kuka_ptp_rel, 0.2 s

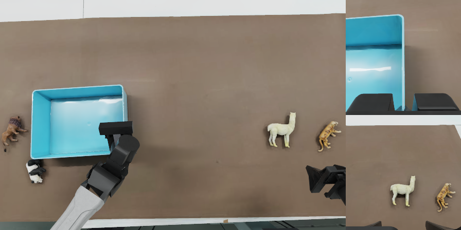R joints 1 72 71 -40 0 1, 337 -401 225, 75 2 -66, 1 -100 -2, 74. L joints -34 118 92 -29 -27 -25, 445 184 80, 68 9 -72, 4 -100 -8, 3. Camera 409 8 865, 14 1 -99, -2 -100 -1

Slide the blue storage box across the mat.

L: PTP_REL {A1 -3.40, A2 -1.48, A3 -2.12, A4 -0.23, A5 -1.30, A6 -1.72}
L: GRIP(0.0)
